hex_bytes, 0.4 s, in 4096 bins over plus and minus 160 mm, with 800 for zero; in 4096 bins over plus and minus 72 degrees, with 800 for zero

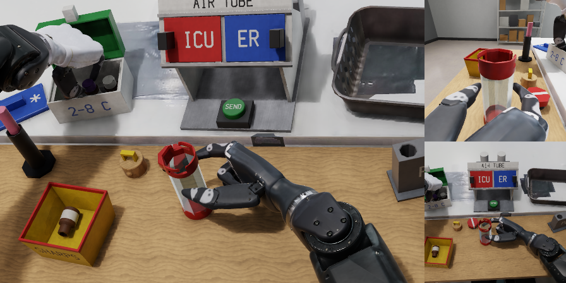R -178 639 473, -100 10 1, 1 1 100, 41, tips 8 88 167, 8 148 177, -5 102 119, -25 104 120, -43 106 119. L -353 653 696, -28 94 17, 52 0 85, 17, tips -17 90 164, -18 136 175, -2 100 118, 18 103 120, 36 106 119. Camera 693, -17 76 63, 98 22 0

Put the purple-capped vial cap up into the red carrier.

800800800800800800FFF8008008008008008008008008008008008008008008008417C35C07DB814851FFF800800800800800800800800800800800800800800800
